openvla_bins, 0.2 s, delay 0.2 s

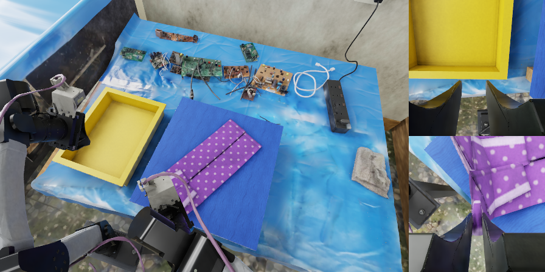R -92 203 570, -34 -22 92, 89 -39 24, 12. L -354 9 622, 19 -8 98, 95 28 -16, 29. Camera 814, 0 -47 -88

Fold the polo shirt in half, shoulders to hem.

146 106 117 116 117 131 0 128 128 128 128 128 128 87
